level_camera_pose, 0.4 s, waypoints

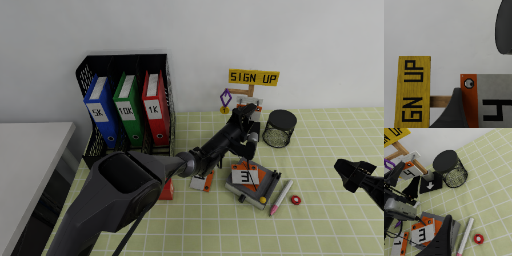R 307 384 211, -3 56 83, 88 41 -24, 83. L 155 464 461, 71 -5 71, 4 100 3, 59. Camera 591, -3 74 67, 100 5 0
R577596303497556583588541476083 L539616365571495571504600503059

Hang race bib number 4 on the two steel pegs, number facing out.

R577596303497556583588541476082 L540618372570496571504600501054
